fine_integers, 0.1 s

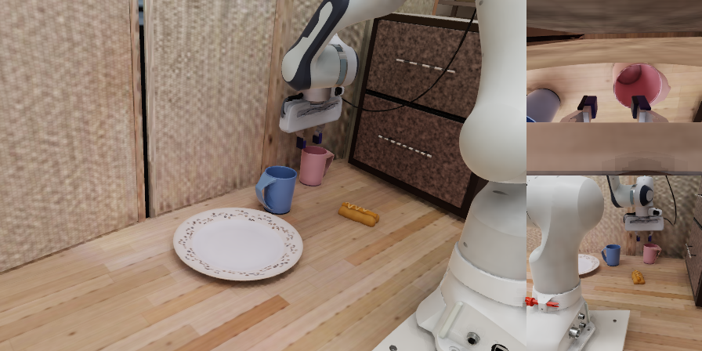R 575 -195 136, -1 -7 -100, -1 -100 7, 45. Camera -153 626 505, 68 -62 -41, -64 -76 9
57481,-19497,13577,30739,-211,-184,4485

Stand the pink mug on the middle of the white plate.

58526,-20219,13106,30937,-98,-70,4400
